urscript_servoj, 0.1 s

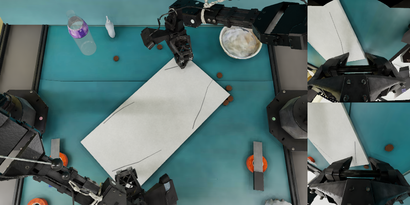R joints -35 38 -9 12 76 -59, 229 -79 22, -29 -9 -95, 91 30 -30, 61. L joints -33 36 -6 11 74 -55, -206 78 21, 28 9 -96, -91 -29 -30, 61. Camera -172 3 792, 29 1 -96, 0 -100 -1
servoj([-0.6103, 0.6651, -0.1639, 0.2013, 1.3267, -1.0210]) # right
rq_move(0) # right
servoj([-0.5695, 0.6321, -0.1111, 0.1973, 1.2845, -0.9575]) # left
rq_move(0) # left

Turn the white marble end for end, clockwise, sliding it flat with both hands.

servoj([-0.6221, 0.6223, -0.0705, 0.2137, 1.3121, -1.0166]) # right
servoj([-0.5818, 0.5965, -0.0230, 0.2176, 1.2666, -0.9489]) # left
